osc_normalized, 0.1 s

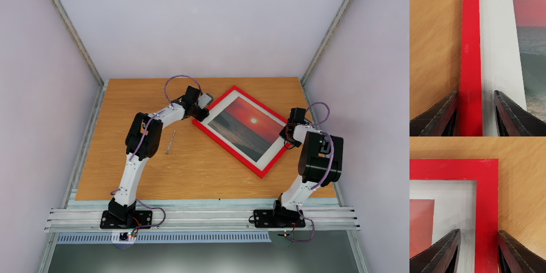R 368 -428 29, 39 -32 -86, -68 -73 -3, 36. L 518 -10 28, 46 -46 -76, -69 -72 2, 34. Camera -174 2 948, 51 -1 -86, -1 -100 1

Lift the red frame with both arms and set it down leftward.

[0.006, -0.016, 0.017, -0.014, -0.009, -0.008, 1.00, 0.004, -0.003, 0.009, -0.004, -0.011, 0.001, 1.00]
